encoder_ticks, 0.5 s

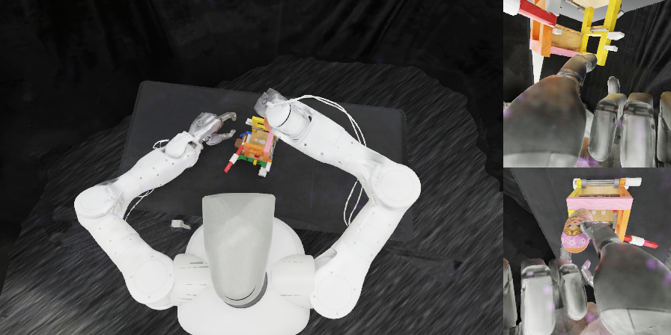R joints 108 -36 -11 94 -99 40 -7, 519 -79 324, 19 -25 -95, -87 -48 -5, 28, tips -44 -78 198, -44 -116 199, -24 -78 98, -3 -82 92, 18 -87 80. L joints 78 -50 -13 92 -80 -29 5, 532 57 231, 32 -73 -60, 87 -3 50, 32, tips -46 73 197, -45 112 197, -25 75 101, -5 78 96, 15 80 86. Camera 42 -27 1288, 30 1 -96, 2 -100 -1
3281,1642,1926,3115,918,2502,1969,28,-44,-78,198,-44,-116,199,-24,-78,98,-3,-82,92,18,-87,80,2940,1475,1906,3091,1133,1713,2106,32,-46,73,197,-45,112,197,-25,75,101,-5,78,96,15,80,86

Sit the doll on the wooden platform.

3280,1687,1913,3108,916,2488,1957,0,-44,-78,198,-44,-116,199,-24,-78,98,-3,-82,92,18,-87,80,2940,1475,1906,3091,1133,1713,2106,33,-45,74,197,-45,112,197,-25,75,101,-5,78,96,15,81,86
